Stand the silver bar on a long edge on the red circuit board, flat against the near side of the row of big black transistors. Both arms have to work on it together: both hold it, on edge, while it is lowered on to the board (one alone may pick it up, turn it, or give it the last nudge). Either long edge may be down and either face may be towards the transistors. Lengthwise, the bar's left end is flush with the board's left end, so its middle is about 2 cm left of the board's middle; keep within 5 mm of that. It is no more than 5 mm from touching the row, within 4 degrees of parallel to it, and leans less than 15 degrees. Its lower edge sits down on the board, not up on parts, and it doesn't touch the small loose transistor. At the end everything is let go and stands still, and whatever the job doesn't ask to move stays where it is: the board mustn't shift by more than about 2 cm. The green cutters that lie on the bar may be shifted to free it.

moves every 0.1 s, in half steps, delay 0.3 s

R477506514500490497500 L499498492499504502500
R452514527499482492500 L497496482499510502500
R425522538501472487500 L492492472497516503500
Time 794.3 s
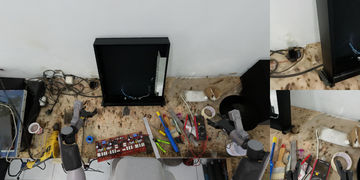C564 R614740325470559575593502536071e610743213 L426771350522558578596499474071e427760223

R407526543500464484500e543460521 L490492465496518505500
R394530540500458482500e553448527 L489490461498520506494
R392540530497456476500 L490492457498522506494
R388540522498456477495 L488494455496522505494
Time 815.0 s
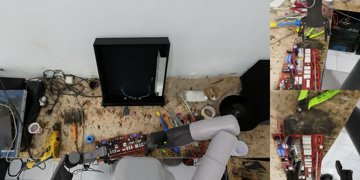C564 R513787288473596494522500403069e599681294 L470785278576563517523499403069e401723190

hold
hold
hold
hold
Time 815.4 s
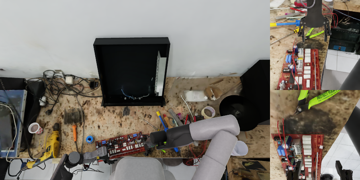C564 R513787288473596494522500403069e599681294 L470785278576563517523499403069e401723190

done
